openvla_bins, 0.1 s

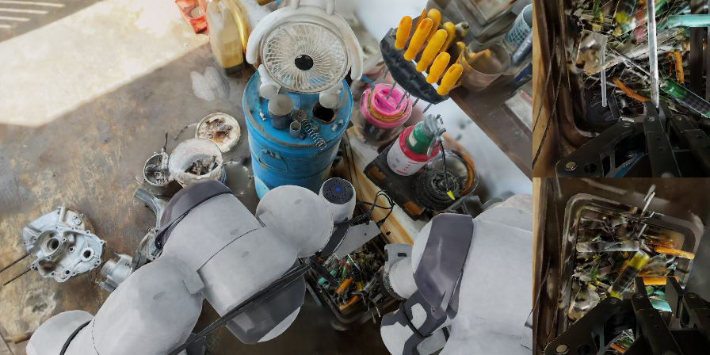R 328 315 986, 1 37 93, -72 64 -25, 25. L 207 171 1059, 15 41 90, -85 52 -10, 7. Camera 1286, -1 -37 -93

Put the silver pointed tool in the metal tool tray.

128 128 128 128 128 128 70 129 132 143 128 127 129 1
